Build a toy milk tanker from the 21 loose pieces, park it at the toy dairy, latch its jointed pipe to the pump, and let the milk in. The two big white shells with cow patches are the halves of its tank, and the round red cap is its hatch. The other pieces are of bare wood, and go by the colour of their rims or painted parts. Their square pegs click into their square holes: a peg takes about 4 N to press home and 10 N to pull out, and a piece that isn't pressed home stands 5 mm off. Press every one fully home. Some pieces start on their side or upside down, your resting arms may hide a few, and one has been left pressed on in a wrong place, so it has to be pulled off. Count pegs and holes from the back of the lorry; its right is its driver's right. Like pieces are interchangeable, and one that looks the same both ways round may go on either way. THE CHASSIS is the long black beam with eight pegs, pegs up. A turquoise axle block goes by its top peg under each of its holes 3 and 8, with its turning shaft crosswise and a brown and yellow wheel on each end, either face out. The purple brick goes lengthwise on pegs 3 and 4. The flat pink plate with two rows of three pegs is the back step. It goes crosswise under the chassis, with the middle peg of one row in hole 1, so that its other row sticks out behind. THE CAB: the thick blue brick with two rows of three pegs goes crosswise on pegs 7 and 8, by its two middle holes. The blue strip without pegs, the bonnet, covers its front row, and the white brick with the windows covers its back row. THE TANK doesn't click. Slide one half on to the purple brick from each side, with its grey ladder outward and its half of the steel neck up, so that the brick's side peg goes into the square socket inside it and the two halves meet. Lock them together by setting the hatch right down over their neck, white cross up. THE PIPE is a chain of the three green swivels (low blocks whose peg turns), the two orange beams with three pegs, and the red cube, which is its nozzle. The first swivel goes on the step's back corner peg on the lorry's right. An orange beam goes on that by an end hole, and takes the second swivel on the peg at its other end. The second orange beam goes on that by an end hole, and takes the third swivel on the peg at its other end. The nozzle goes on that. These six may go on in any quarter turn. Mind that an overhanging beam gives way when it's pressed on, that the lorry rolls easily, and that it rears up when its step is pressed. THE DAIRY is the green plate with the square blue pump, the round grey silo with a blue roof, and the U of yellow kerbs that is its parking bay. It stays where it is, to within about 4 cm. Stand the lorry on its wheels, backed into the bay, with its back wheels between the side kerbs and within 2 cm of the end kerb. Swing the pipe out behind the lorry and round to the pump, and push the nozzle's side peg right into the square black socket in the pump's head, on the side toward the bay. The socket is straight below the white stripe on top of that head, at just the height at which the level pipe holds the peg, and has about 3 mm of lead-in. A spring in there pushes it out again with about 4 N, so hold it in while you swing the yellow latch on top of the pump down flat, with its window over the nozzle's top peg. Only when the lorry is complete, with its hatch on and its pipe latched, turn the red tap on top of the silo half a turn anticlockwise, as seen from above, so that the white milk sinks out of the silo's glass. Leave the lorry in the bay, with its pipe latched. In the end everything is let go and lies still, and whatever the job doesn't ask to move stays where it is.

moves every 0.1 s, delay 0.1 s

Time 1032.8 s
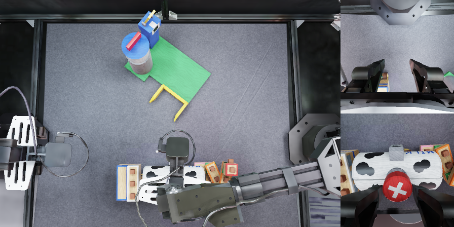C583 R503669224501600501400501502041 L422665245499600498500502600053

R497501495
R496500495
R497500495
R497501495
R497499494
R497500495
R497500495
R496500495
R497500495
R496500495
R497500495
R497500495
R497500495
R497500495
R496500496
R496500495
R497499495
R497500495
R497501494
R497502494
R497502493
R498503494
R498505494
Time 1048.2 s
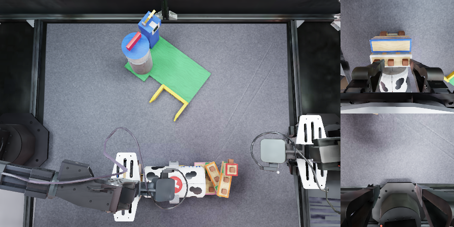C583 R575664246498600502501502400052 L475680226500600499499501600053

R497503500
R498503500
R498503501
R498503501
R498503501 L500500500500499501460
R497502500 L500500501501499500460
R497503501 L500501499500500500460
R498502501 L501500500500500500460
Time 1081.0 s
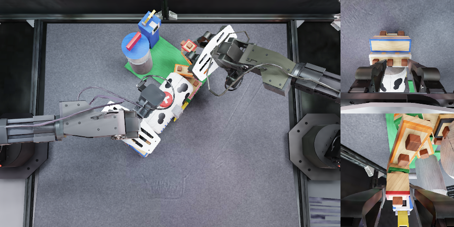C583 R516677318450578538562502578031 L477680258502600498419503558045

R520496508501504500490 L498501502
R521496506501504500490 L498501502
R521496505501504500490 L498501502
R515496502 L498502502
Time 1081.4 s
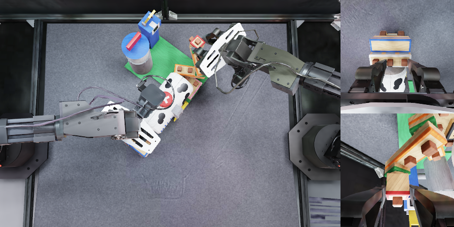C583 R521677321452578541566501576031 L477680258502600498419503558045

R513496500 L498502502
R514496501500502501490 L498502502
R514497501 L498502502
R512497500 L498501503
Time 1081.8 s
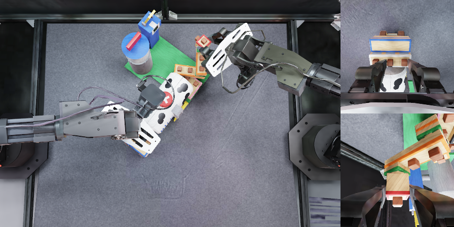C583 R525677321453578541567501574031 L477680258502600498419503558045

R511498499501502500490 L498502502
R510496499 L498502502
R511497499 L497502502
R510497498 L498500503
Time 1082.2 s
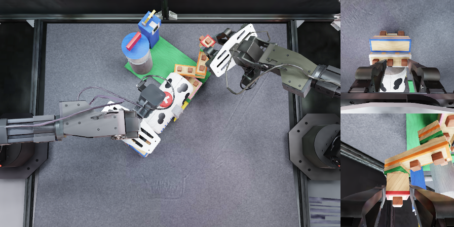C583 R528677320453578542568501573031 L477680258502600498419503558045

R507497499 L498502502
R505497500 L498502503
R504497501 L498502503
R502496500 L498502502
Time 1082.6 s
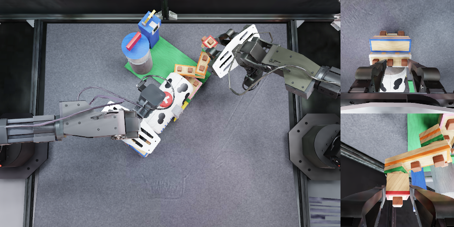C583 R529677320453578542568501573031 L477680258502600498419503558045

R504497500 L497502502
R504497501 L498501502
R503497500 L498502502
R504498501 L498501502
R503498500 L498502502
R503497501 L498502502
R503496500 L498501502
R502496500 L498502502
R503497501 L499501501
R502496500 L498502502
R503497500 L498501502
R504497500 L498502502
R503498500 L498502503
R503496501 L498502503
R503497500 L498501502
R497497505 L498502502
R492497510 L497502502
R486496515 L498501503
R483497517 L498502502
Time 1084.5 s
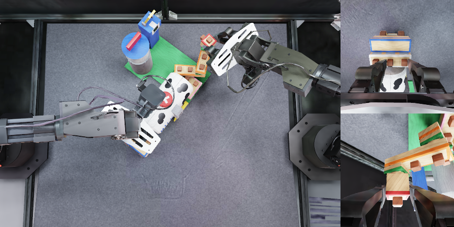C583 R527677322453578542568501573031 L477680258502600498419503558045

R481498514 L497502502
R481497512 L498502502
R479497510 L498502502
R478496509500499501490 L498501502
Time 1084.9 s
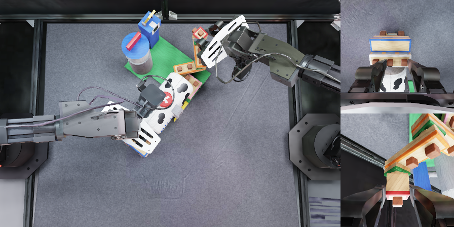C583 R521677328454578543569501573031 L477680258502600498419503558045

R477496506500498501490 L498502503
R475495503500497501490 L498501502
R475497500501496500490 L498502502
R474496497501495501490 L498501503
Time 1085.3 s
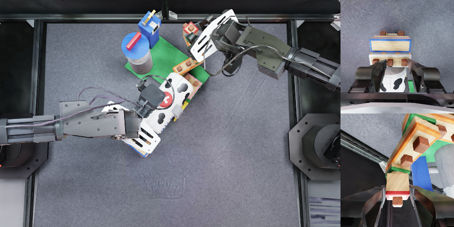C583 R513677330453578542567501574031 L477680258502600498419503558045

R473496494501494501490 L498501503
R475494494501493501490 L498502502
R482496494500495501490 L498501502
R484495494500496501490 L498501503
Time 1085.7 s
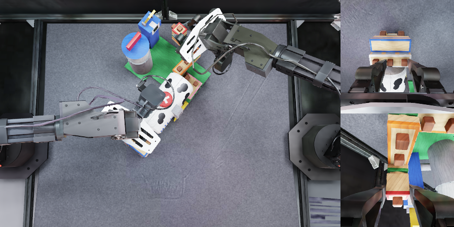C583 R506678330450578539562501578031 L477680258502600498419503558045

R485495492500497501490 L498502503
R485493492501497501490 L498501502
R486494492500497501490 L498502503
R488494492 L498502503
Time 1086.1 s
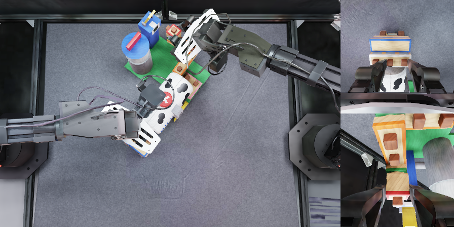C583 R502678328450578537561501580031 L477680258502600498419503558045

R489493493 L498501502
R489494493 L498502502
R488494492 L499501502
R491494493 L498501503
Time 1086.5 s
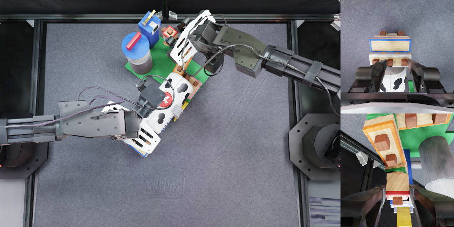C583 R500678327449578537560501580031 L477680258502600498419503558045

R494494495 L498502502
R495494495 L498501502
R496494496 L498502502
R497494497 L498501502
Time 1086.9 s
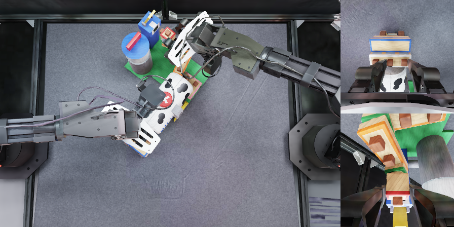C583 R499678326449578537560501580031 L477680258502600498419503558045

R497494499 L498501503
R497495498 L499500503
R497495498 L498502502
R498494499 L498502502
R498494498 L498502502
R498496499 L498502503
R498495498 L498501502
R498495498 L498501502
R497495498 L498502503
R498495499 L498500503
R498496498 L498502502
R498495498 L499502502
R498495498 L499501502
R497496497 L498502502
R498495499 L498502503
R499494500 L498501502
R498494498 L498501502
R497494499 L499500502
R497495498 L498501502
R498495498 L498502502
R498495498 L498502502501500501514
R498495498 L498501503501500501510
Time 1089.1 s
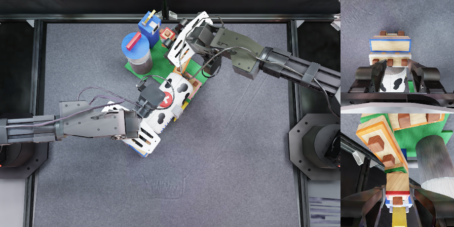C583 R499677326449578537560501580031 L477680258502600498419503558045

R498495499 L498502502501500501508
R498495499
R499495500
R497494499 L501498500
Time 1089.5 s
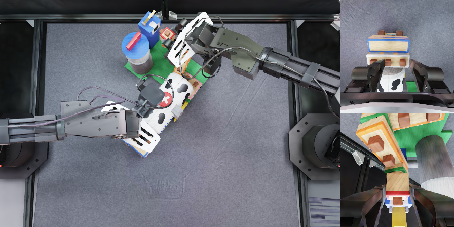C583 R499678326449578537560501580031 L477681259500600499418501557054

R497494499
R498495499
R498495498
R498495498 L500487500
R498495498 L500476500
R497495499 L501458500
R498495499 L504444498500501497500
R498493500 L504437497500501496500
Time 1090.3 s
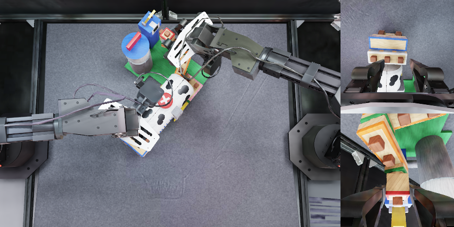C583 R499678326449578537560501580031 L475672260497600499418498557054

R499495500 L504435496499501495500
R498495499 L503435496499502495500
R498495499 L503436495499502495500
R498496499 L497439503498514493474
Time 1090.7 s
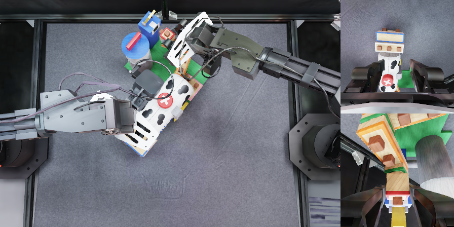C583 R499678326449578537560501580031 L476653261498600499417499556054

R499495499 L490448513497525493474
R498495499 L483462528496538490462
R499495500 L478475536496548487475
R499495500 L481483539497552484483
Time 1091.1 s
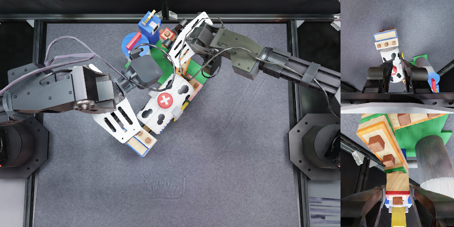C583 R499678326449578537560501580031 L470641270503600494451507587003

R498494498 L484490541499552483500
R497495499 L494491540502552482500
R498495499 L500490541504552481500
R499495500 L510490545507552479500
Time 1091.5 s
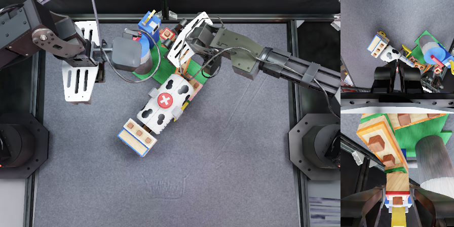C583 R499677326449578537560501580031 L464640287515598487518510598000

R499495500 L518490550509551478500
R499496500 L526490557513549478500
R499496500 L530488560515547478500
R498495498 L533488561518544478500
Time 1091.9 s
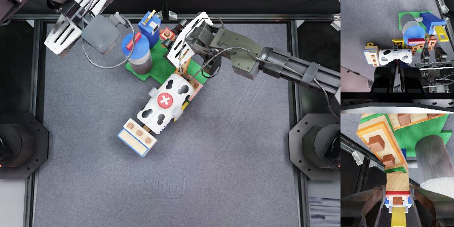C583 R499677326449578537560501580031 L468639308529595486573488567000

R498495499 L534487562519541479500
R499495500 L534494558519536481500
R498495498 L533503554517532483500
R499494500 L526519533511520488500
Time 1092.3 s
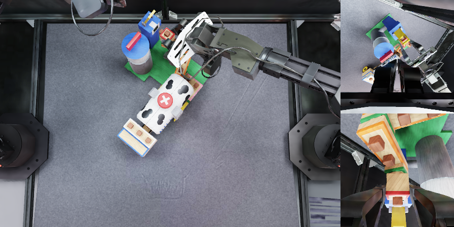C583 R499677326449578537560501580031 L477642332542590489590461522000

R499495500 L520532514505509493500
R499496500 L515528499502503495500
R498495499 L512523493500502496500
R499495499 L510505491501502496500
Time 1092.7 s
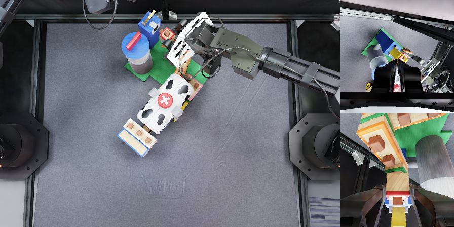C583 R499677326449578537560501580031 L479657338543589489590459517000

R499495500 L509490490501502495500
R499495499 L509482490502502495500
R498495499 L509481489502503495500
R498495499 L509481491502502495500
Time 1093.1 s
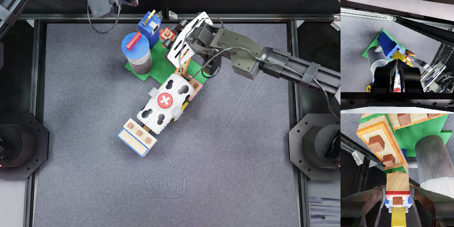C583 R499677326449578537560501580031 L479659338543589489590459516000

R498494499 L509480490502502495500
R498495499 L509481490502503495500
R498495499 L508481490502503495500
R498496499 L508481490502502495500
R499496499 L509481490502502495500
R499496500 L509481490502502495500
R499495500 L509480490502502495500
R499496500 L509481490501502495500
R499495500 L509481490502503495500
R499496499 L508481491502502496500
R499494500 L508481491502502495500
R499495500 L508481491502502495500
R498496498 L509481490502502495500
R499495500 L509480490502502495500
R499496500 L509480490501502495500
R499496499 L508481490502503496500
R498495499 L508481491502502495500
R499497499 L510480492502502495500
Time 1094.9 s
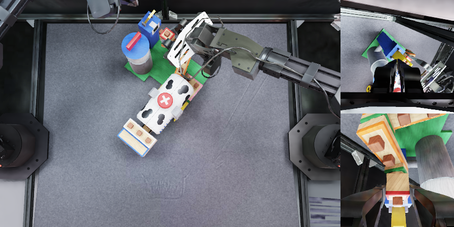C583 R499677326449578537560501580031 L479659338543589489590459517000

R499496500 L509481491502502495500
R499495500 L509480491502502495500
R498494499 L509482491502502495500
R499495499 L509481491502502495500
R499495500 L509481492502502495500
R498494499 L509482491502503495500
R499495500 L509481491502502495500
R499495500 L508482491501502496500
R500496499 L509480490502502495500
R499496499 L509481492502502495500
R499495500 L509481491502502495500
R498494499 L509481491501502496500
R499495500 L509482491501502496500
R500496499 L509481491502502495500
R499495500 L510482492502502495500
R499495500 L509481492502502495500
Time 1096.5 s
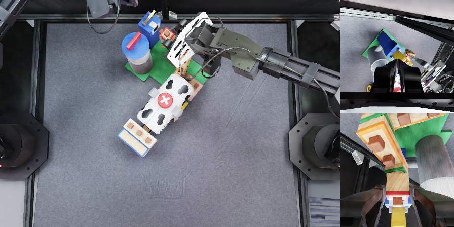C583 R499677326449578537560501580031 L479659338543589489590459516000

R499495500 L509483491502502496500
R499495500 L500500500500500500500
R499495500
R499495499 L502497499
R499494500 L505494496
R500496499 L516483488501502494500
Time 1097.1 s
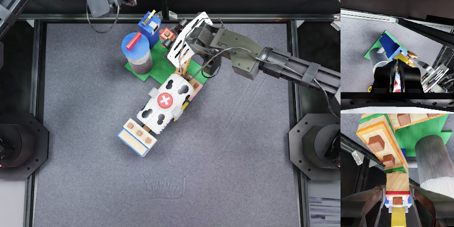C583 R499677326449578537560501580031 L478661339542590489590461517000

R499495499 L525472482502503490500
R499495500 L523471483502503490500
R498495499 L519474485502503492500
R499495500 L512478488501502494500
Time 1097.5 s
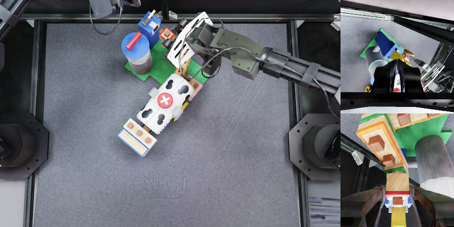C583 R499677326449578537560501580031 L481659338545589489589457516000

R499495499 L511478490502502494500
R499495500 L509478491502501495500
R499496499 L509478491502502495500
R499495499 L509479491502502495500
R498496499 L510478491502502495500
R499496500 L510478491502502495500
R499495500 L510479490502502495500
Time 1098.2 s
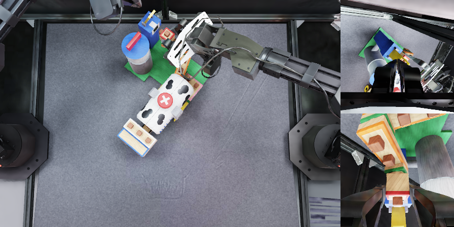C583 R499677326449578537560501580031 L481659337545588488589457516000

R499495500 L509480492502501495500
R498495498 L510480492502502495500
R499496500 L509480491502502495500
R499495500 L509479492502501495500
R499496499 L510480491502502495500
R499495499 L510480490502502495500
R498493499 L509481491502502495500
R499495499 L510480492502502495500
R499496499 L509479491502502495500
R499495500 L509480491502502495500
R499495500 L509480491502502495500
R499495500 L509481492502502495500
R499496499 L509480491502502495500
R498496499 L510479489502502495500
R499495500 L510479491502502495500
R499496499 L509480491502502495500
R498494499 L509480491502502495500
R499494500 L509479490502502495500
R499495499 L510481490502502495500
R499495500 L509480492502502495500
R499495500 L510479491502502495500
R499496499 L509480491502502495500
R498495499 L509479491502502495500
R499495499 L509479492502502495500
R499495499 L510480491502502495500
R499497499 L510479490502502494500
R499496500 L510479492502502494500
R499495500 L510479492502501495500
R499495499 L508480491502502495500
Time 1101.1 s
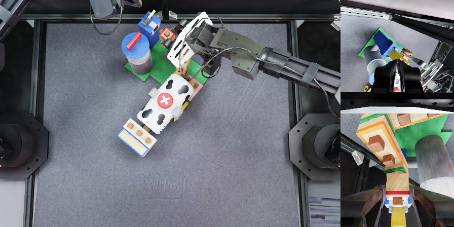C583 R499677326449578537560501580031 L482659337546588488589456516000

R499497499 L509481492502502495500
R499495500 L500500500500500500500
R499495500 L500500500
R498495499 L503498499
R499495500 L505494496
R499496499 L511480491502502494500
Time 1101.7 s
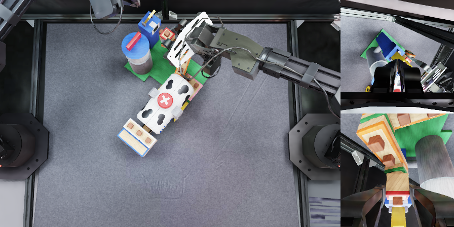C583 R499677326449578537560501580031 L480661339543589488590459517000

R499496499 L516469486503503491500
R499495500 L514470487503503492500
R499495500 L512472488503503493500
R500496499 L511476489503502494500
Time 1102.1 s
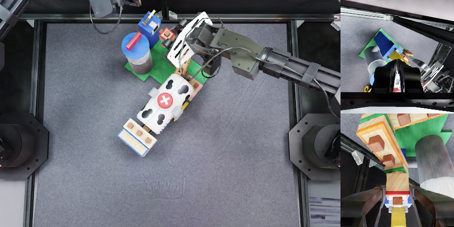C583 R499677326449578537560501580031 L481659338545588489589457517000

R499494500 L511477490503502494500
R499496500 L511478489502503494500
R498495499 L509480489502503495500
R499495500 L509480490502502495500
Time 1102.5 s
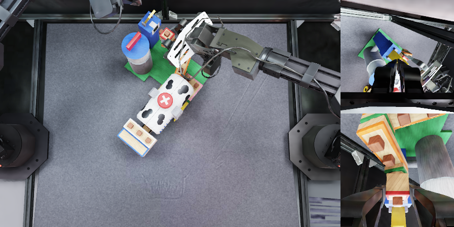C583 R499677326449578537560501580031 L482658338546588489588456517000

R499495500 L509480489502502495500
R499495499 L510480488502502495500
R499495500 L510481489502503495500
R500495500 L509481490502503495500
R499496500 L508481490501502496500
R499496500 L509481489501502495500
R499496499 L510480490502502495500
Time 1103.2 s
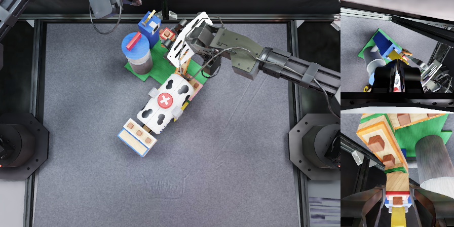C583 R499677326449578537560501580031 L481658338546588489588456516000

R498494499 L510481490502502495500
R499496500 L509481490502502495500
R498494499 L510481490502502495500
R499495500 L508481490501502496500
R499496500 L509481489501502496500
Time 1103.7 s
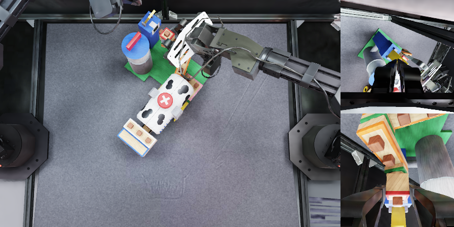C583 R499677326449578537560501580031 L482658338546588489588455516000

R499495500 L509481490502502495500
R499496499 L511480490502502495500
R499497500 L511481490502502495500
R499495500 L510481490502503495500
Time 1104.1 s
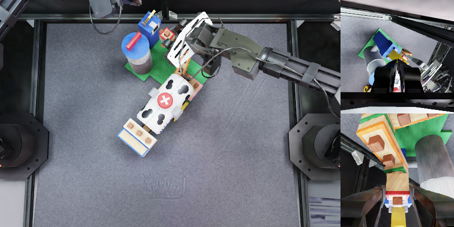C583 R499677326449578537560501580031 L482658338546588489588456517000

R499495501 L509480491502502495500
R499497500 L510480490502502495500
R499495500 L510480490502502495500
R499495500 L510481490502502495500
R499495500 L509481490502502495500
R499496499 L509481490502502495500
R499496500 L509481489501502495500
R499496500 L510481489502503495500
R499496500 L509481489502503495500
R499495500 L509480489502502495500
R499496499 L509482490501502496500
R499496500 L509481489501502496500
R500497499 L510481489502502495500
R500497499 L510480490502503495500
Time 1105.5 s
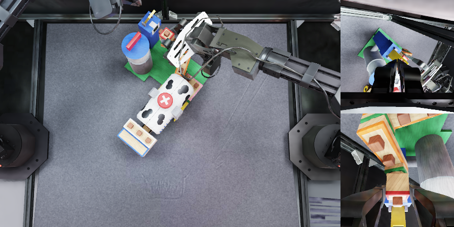C583 R498677326449578537560501580031 L481658338546588489588456517000

R500497500 L510480490502502495500
R500497499 L511480489502503495500
R500497499 L510479491502502495500
R500498500 L500500500500500500500
R500497500 L500500500
L503497498
L505493495
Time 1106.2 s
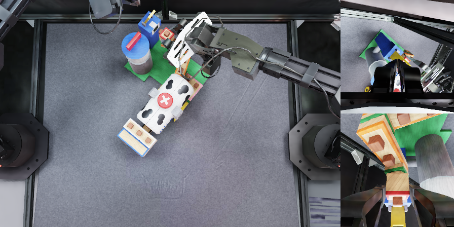C583 R498677326449578537560501580031 L480660339545589490589457517000

R500497500 L506493495
R500498499 L507492494500501497500
R500498500 L506492495500501497500
L507491494500501497500
R500498500 L507491494500501497500
R499498502 L507491494500501497500
R497499504 L507491495500501497500
R496499505 L506491495500501497500
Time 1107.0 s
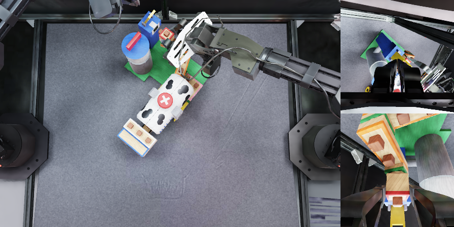C583 R498676326449578537559501580031 L480660339544589489589458517000

R495500507 L507490495500501497500
R496502506 L507490494500501497500
R498504505 L508490495500501496500
R499504504 L507490496501501496500
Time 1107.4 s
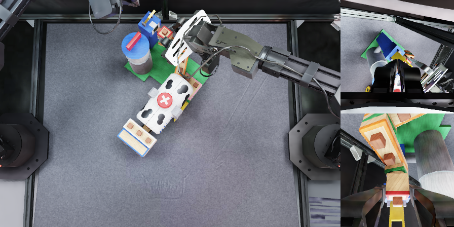C583 R497675326448577537559502581031 L480660339544589489589458517000

R499504504 L508490495501501496500
R500504504 L508490494500501497500
R500504502 L507488494500501497500
R500504502 L507490494500501497500
